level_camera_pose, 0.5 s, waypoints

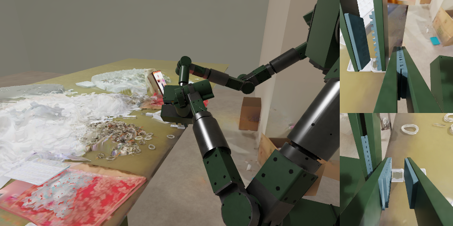R 40 362 797, -11 73 -68, -98 3 18, 15. L 66 368 787, 13 64 76, 98 1 -18, 0. Camera 392, 0 38 93, 100 0 0
R510590449489573432402503518015 L517592447513564576598501482000

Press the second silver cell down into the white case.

R505588450486573433402498518038
